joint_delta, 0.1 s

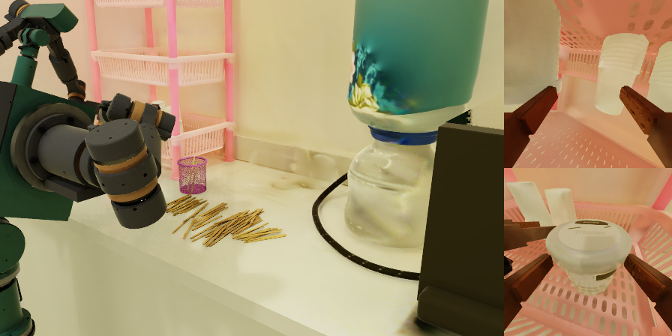R joints -140 -137 -51 30 81 -45 -91, 608 219 153, 89 23 -39, 25 -97 0, 68. L joints 129 -94 -61 -85 49 67 -59, 657 311 148, 83 -48 -27, 44 87 -20, 59. Camera -438 -1005 507, 74 59 -31, 62 -78 0

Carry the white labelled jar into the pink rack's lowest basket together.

R500500500500500500500466 L500500500500500500500501
